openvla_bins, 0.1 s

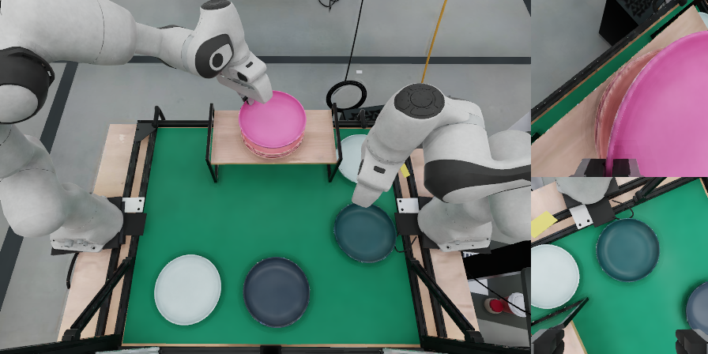R 241 -6 743, 0 40 91, -41 83 -37, 75. L -53 -231 926, 21 56 80, 72 46 -51, 5. Camera 1007, 0 -40 -92

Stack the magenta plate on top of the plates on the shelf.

127 128 128 128 127 128 255 128 130 131 128 128 128 0
